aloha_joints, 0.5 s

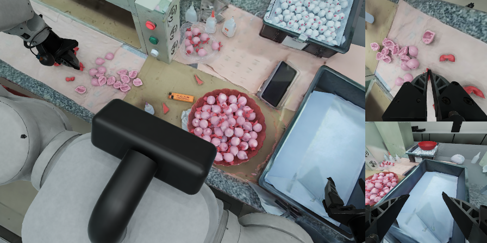R joints -125 -79 154 -120 1 29 81, 249 -409 185, 76 31 -58, 35 -94 -4, 82. L joints 163 9 -110 -75 50 -52 10, 247 460 24, 0 -41 -91, -52 78 -35, 5. Camera 46 -49 875, 22 11 -97, 45 -89 0
[2.848, 0.159, -1.923, -1.301, 0.870, -0.913, 0.176, 0.07, -2.175, -1.376, 2.680, -2.092, 0.012, 0.503, 1.419, 1.00]

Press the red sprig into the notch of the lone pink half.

[2.659, -0.201, -2.148, -1.625, 0.329, -0.765, -0.871, 0.00, -2.175, -1.376, 2.680, -2.092, 0.012, 0.503, 1.419, 1.00]
